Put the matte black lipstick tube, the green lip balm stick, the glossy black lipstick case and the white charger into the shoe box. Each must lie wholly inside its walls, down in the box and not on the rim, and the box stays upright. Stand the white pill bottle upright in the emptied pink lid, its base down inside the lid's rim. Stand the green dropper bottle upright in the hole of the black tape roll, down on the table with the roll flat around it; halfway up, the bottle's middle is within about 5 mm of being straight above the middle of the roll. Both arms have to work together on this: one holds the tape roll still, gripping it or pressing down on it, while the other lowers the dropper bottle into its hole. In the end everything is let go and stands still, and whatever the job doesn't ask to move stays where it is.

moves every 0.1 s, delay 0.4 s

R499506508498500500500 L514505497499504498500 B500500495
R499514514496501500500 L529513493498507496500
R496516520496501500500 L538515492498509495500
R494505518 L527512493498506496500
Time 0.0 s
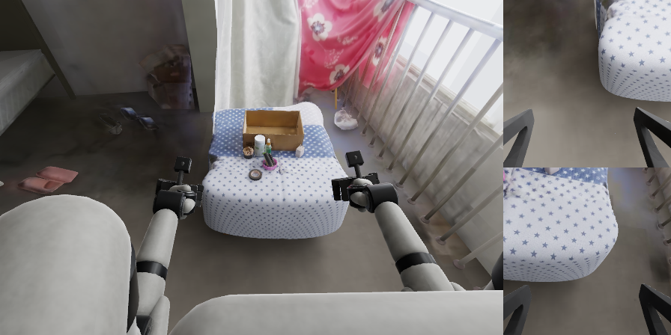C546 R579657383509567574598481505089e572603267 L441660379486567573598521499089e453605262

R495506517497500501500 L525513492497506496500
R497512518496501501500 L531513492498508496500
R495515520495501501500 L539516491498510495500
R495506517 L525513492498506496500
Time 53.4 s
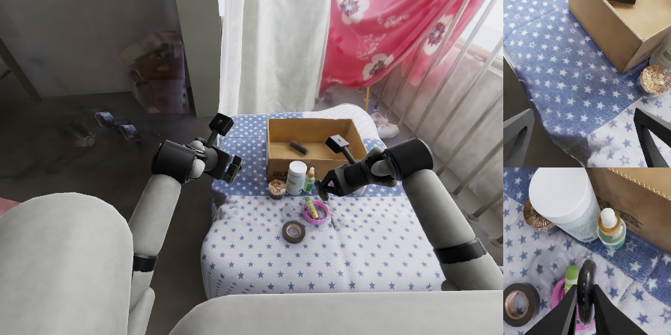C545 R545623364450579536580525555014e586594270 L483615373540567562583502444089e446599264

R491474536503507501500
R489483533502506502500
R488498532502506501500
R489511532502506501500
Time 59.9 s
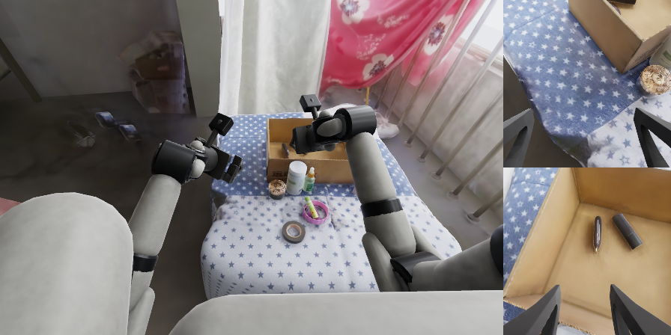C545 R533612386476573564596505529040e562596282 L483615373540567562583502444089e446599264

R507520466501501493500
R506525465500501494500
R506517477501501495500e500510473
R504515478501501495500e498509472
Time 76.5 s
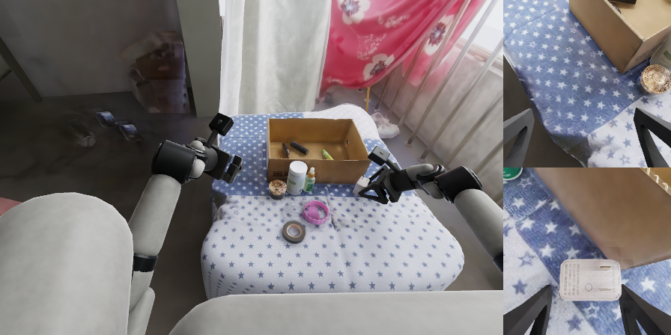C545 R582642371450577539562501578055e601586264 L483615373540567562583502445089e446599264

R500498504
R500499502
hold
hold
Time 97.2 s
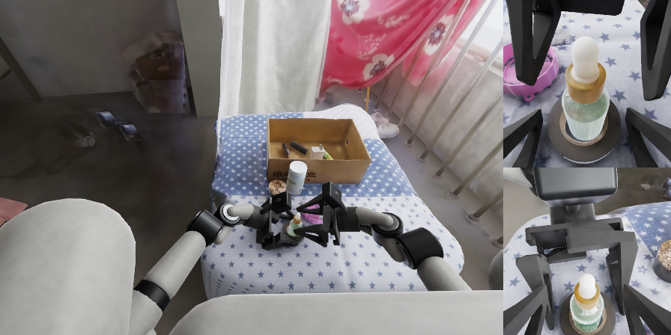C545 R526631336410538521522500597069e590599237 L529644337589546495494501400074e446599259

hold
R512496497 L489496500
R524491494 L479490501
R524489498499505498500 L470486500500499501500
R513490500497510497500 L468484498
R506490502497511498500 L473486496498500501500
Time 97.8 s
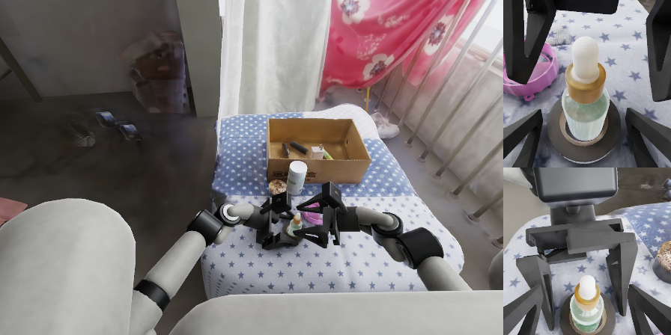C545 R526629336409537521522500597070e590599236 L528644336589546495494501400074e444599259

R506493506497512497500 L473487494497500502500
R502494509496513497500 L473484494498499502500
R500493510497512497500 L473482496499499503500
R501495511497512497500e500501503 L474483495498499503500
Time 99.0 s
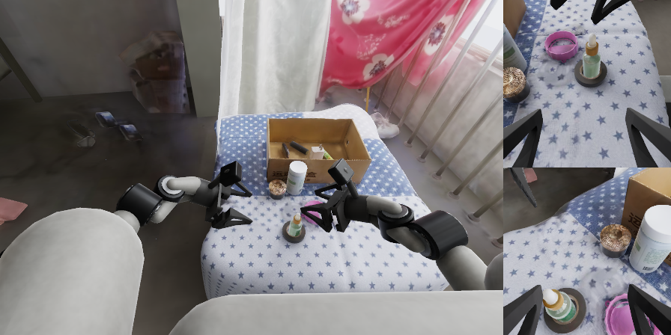C545 R534620345433552553565508575070e597594238 L499622339586551503501503400074e425588252

R499491522497518496500 L501501498e496497502
R500492523496518496500 Le496496503
R499492523496518497500
R499492523497518497500 L498501504
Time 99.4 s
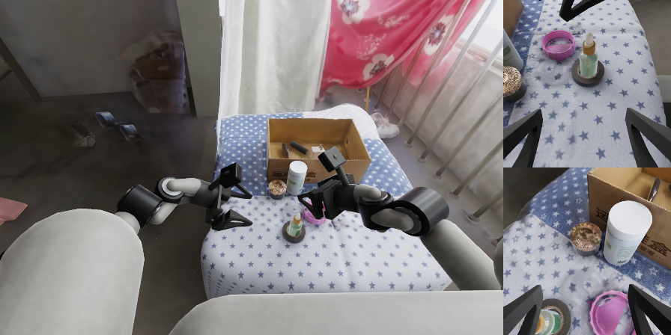C545 R534618351453561564582505556070e595594249 L499623338586551501501502400074e425588251

R499495514498511498500e457515513 L499501503
R498500511499506499500e467510507 L499500502
R496504510499504501500
R497507510499504500500
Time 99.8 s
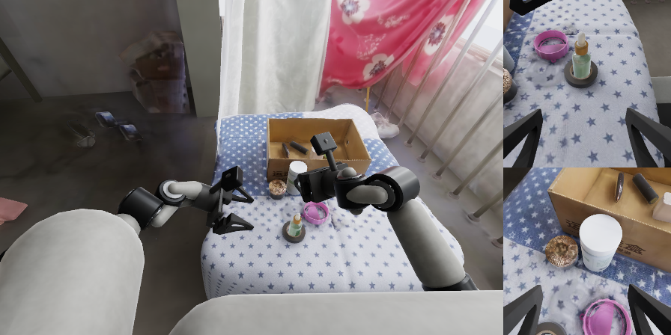C545 R534616359474568569594502534070e580602257 L500624336586550499499499400074e425587251

R499507508499504499500
R500505508499504499500e481504504
R500504509499503499500e479504504
R496505507499502501500
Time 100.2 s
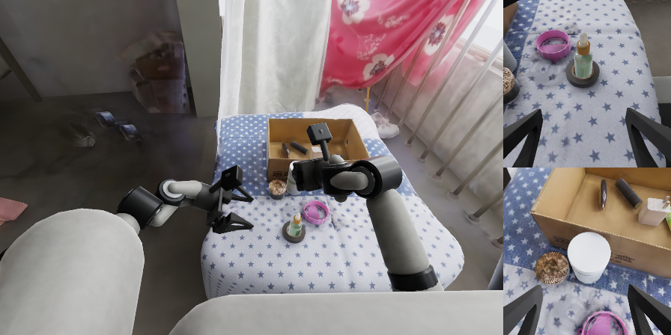C545 R533616363479569570596502527070e568605261 L500623336586551500500500400074e425587251

R497506505499502500500
R499504503
R500502502
R501502501
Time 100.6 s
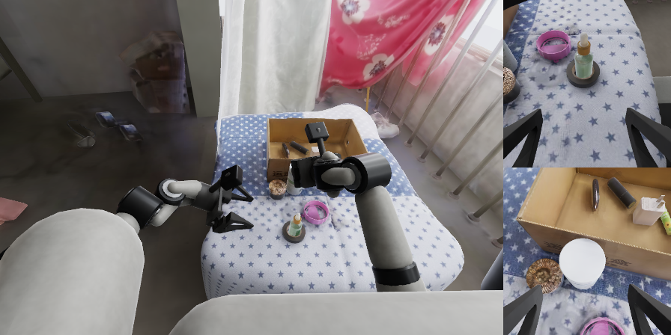C545 R534617367484569570597500522070e563605262 L499623336586550500500500400074e425587251

R501502501
R501503501
R501503501
R501502500e495502500
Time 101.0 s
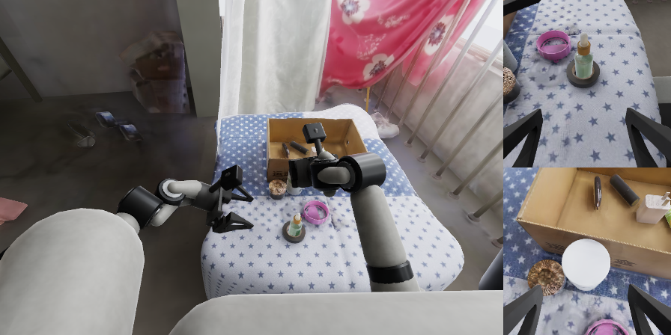C545 R533618367484570570598501522070e562606263 L499623336586550500500500400074e425587251

Re495502500
R496500500
R498500499
hold
hold
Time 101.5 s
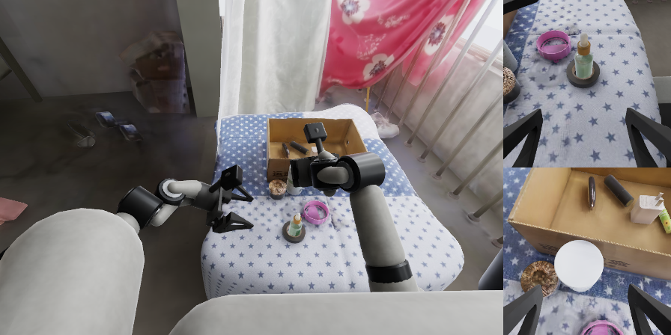C545 R535618368486569571598499520070e561606263 L499623336586550500500500400074e425587251

hold
hold
hold
hold
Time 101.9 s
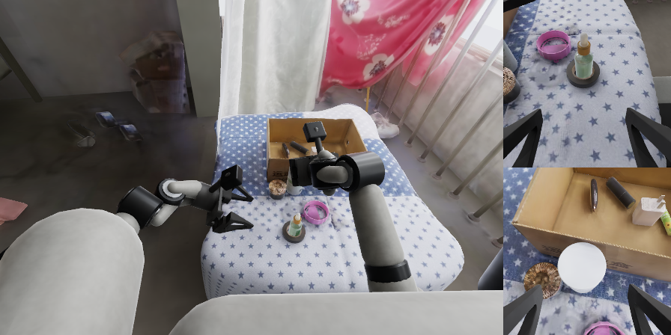C545 R534617368485569570598499521070e561606263 L499623336586550500500500400074e425587251

hold
R499508501500500500492
R499513502500500500492
R499517504
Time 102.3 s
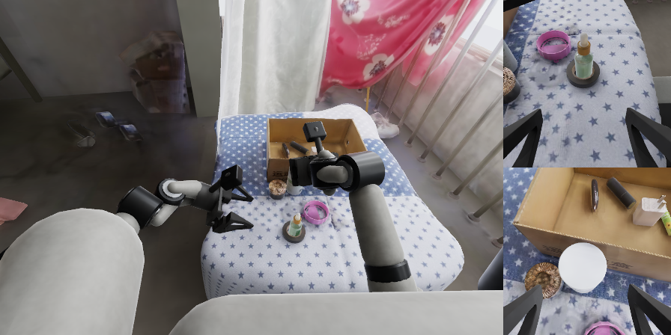C545 R534617368485569570598499521070e561606263 L499623336586550500500500400074e425587251

R500517505e492503497
R500517507e490502499
R497517508
R496515509
R499511510
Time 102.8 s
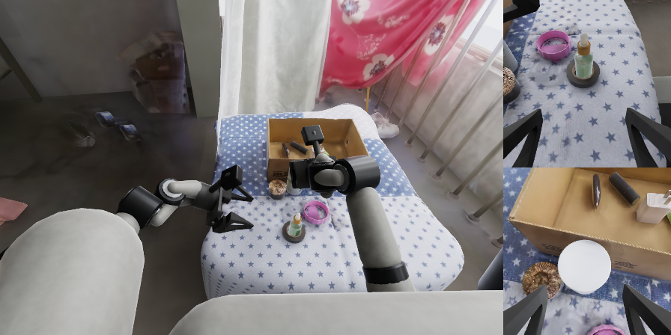C545 R534622369486570570598499521062e560606262 L499623336586550500500500400074e425587251

R499507510
R500504506
R500502507e492501503
R501503508e491501504
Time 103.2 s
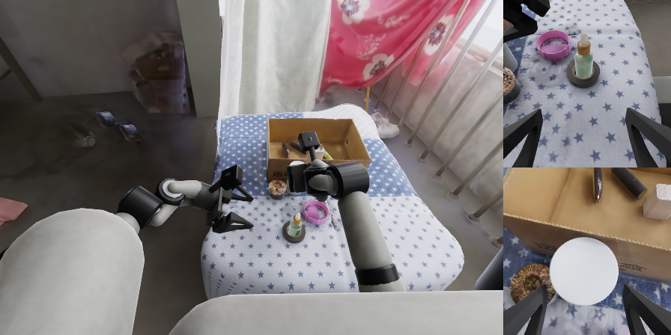C545 R532629371485571569598500522062e558606262 L499623336586550500500500400074e425587251

R499505508
R500507507
R501505506
R501502504
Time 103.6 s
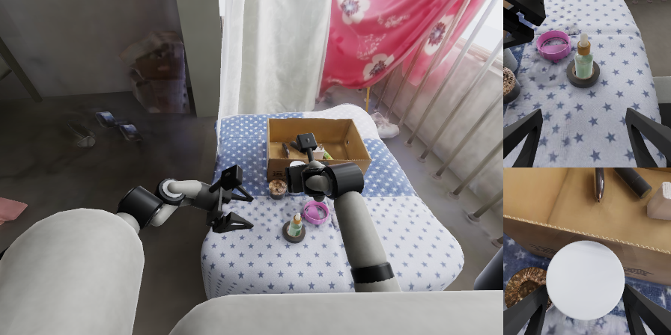C545 R532629374485570570598500522062e556606263 L500623336586550500500500400074e425587251

R502500504
R503500504
R503500503
R502500502
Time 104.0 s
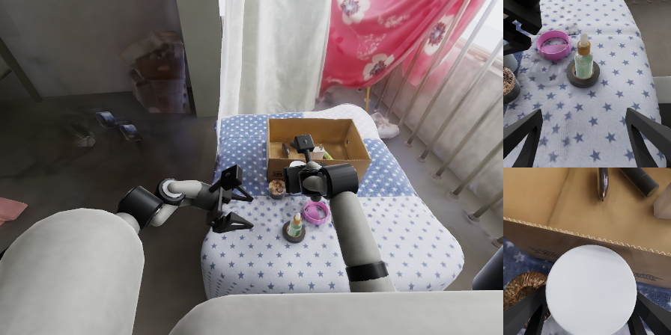C545 R531632374484571569598500522062e555606263 L500623336586550500500500400074e425587251

hold
hold
hold
hold
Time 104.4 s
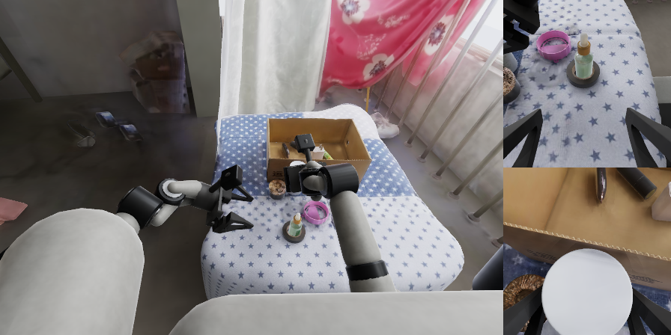C545 R531632375485570569598500522062e555606264 L500623336586550500500500400074e425587251

hold
R500501500499501499494
R500501500499501500494
R499500500500500500488
R499501499500500500488
R500502499500500500488
R500502499499500500488
R500502499500500500494
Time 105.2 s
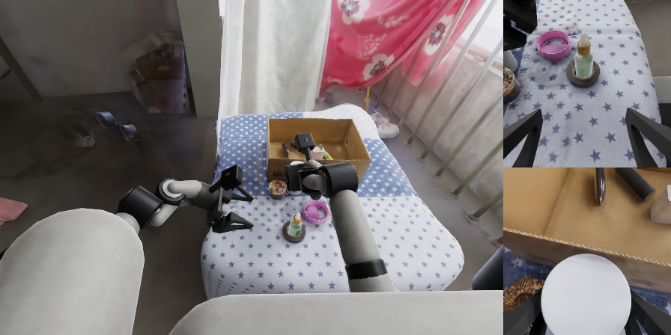C545 R531631375485570570598500521052e554606264 L500623336586550500500500400074e425587251

R500501500500500500494
R503493494500498500494
R506484488500496500504
R507481487500489500500
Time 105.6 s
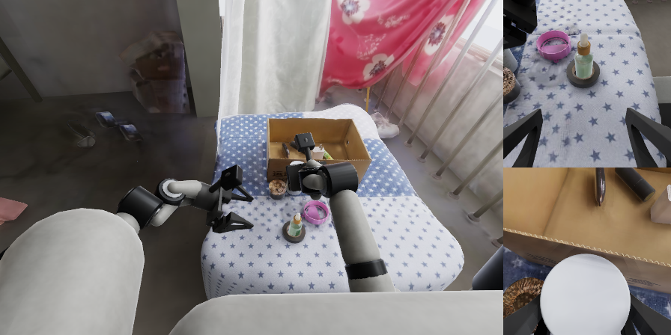C545 R531631375485570570598500521048e555606264 L500623336586550500500500400074e425587251

R505485488500482500500
R509488490500480499500
R508487491501480499500
R507490490501480499500
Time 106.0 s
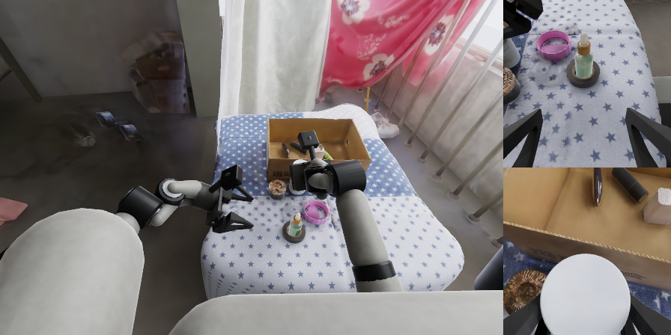C545 R532627372480570568596501528048e561605263 L500623336586550500500500400074e425587251

R507491489501480499500
R508493489501480499500
R507495488501480499500
R508498486501479499500
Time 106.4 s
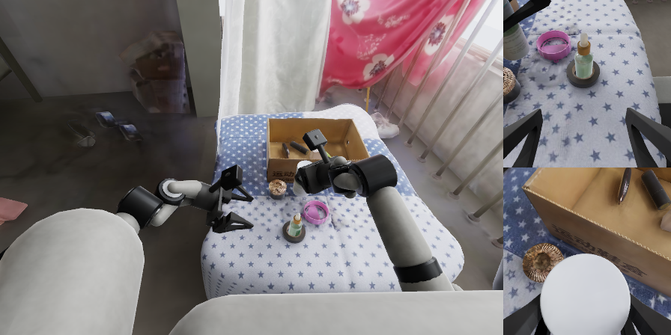C545 R535623367462571559585501553048e579601262 L499623336586550500500500400074e425587251

R508499485501479499500
R509498485500479499500
R508500484499480499500
R509499485500480499500
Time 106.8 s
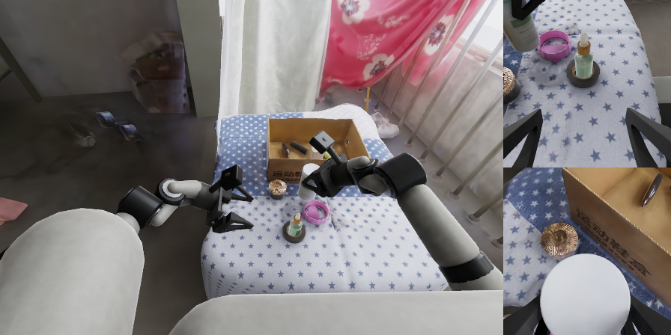C545 R538622361447571546566501575048e594592261 L499623336586550500500500400074e424587251

R509498487500481500500e522476500
R506499492500488500500e515482502
R505503496500493499500
R501505497501494500500
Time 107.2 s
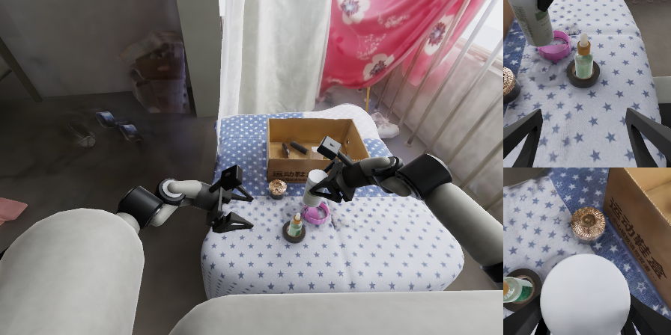C545 R540621355436571529542500591048e604584260 L499623336586550500500500400074e424587251

R501508497500495500500
R502508497500496500500
R501508496500495500500
R502508496500495500500
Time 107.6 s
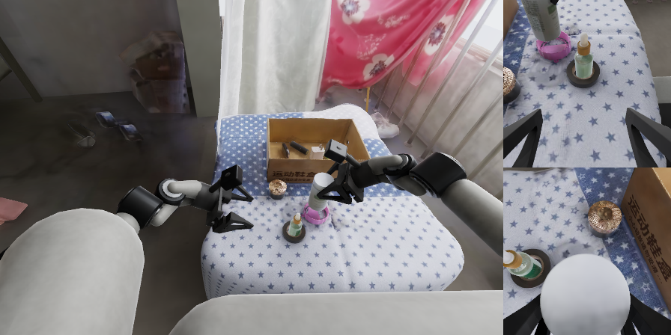C545 R542621353433571521530500595048e608579260 L499623336586550500500500400074e424587251

R501508496499496500500
R501504499
hold
hold
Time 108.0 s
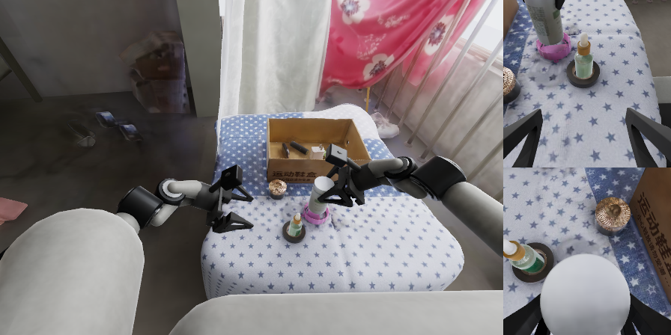C545 R543624352432571517525500597048e609578260 L499623336586550500500500400074e424587251

hold
hold
hold
hold
